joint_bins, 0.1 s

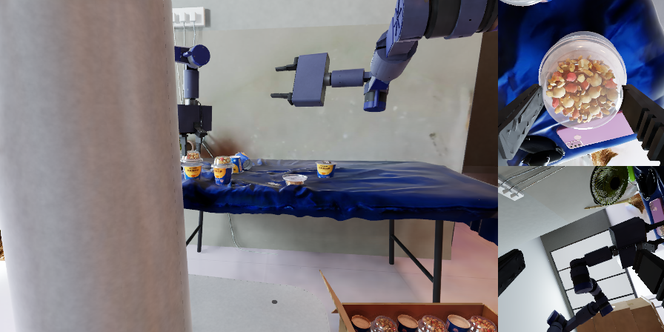R joints -50 88 98 -84 95 81 10, 463 -131 319, 30 95 0, -36 11 -93, 82. L joints 16 101 -39 -61 -13 89 65, 412 141 103, 2 5 -100, -91 42 0, 53. Camera -411 -202 217, 97 18 -18, 18 -98 0

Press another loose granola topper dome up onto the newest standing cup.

128 128 128 128 128 128 128 255 128 128 128 129 128 127 128 153
